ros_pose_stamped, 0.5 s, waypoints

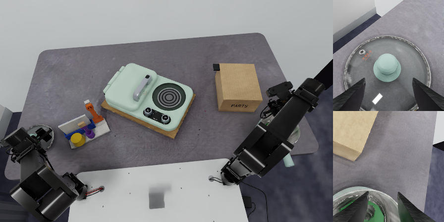R 241 -541 158, 49 -25 -84, 17 -91 37, 35. L 218 508 74, 55 52 -66, 68 -73 0, 58. Camera -146 -44 865, 50 -3 -87, -9 -100 -1
right_pose: {position: {x: 0.2411, y: -0.5409, z: 0.1581}, orientation: {x: 0.950, y: 0.129, z: 0.233, w: 0.161}}
right_gripper: {position: 0.0350}
left_pose: {position: {x: 0.2179, y: 0.5082, z: 0.0741}, orientation: {x: -0.848, y: -0.334, z: -0.383, w: 0.154}}
left_gripper: {position: 0.0579}

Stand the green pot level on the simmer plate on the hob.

right_pose: {position: {x: 0.1724, y: -0.6237, z: 0.1265}, orientation: {x: 0.981, y: 0.048, z: 0.189, w: -0.008}}
right_gripper: {position: 0.0304}
left_pose: {position: {x: 0.2180, y: 0.5080, z: 0.0742}, orientation: {x: -0.848, y: -0.333, z: -0.383, w: 0.153}}
left_gripper: {position: 0.0588}
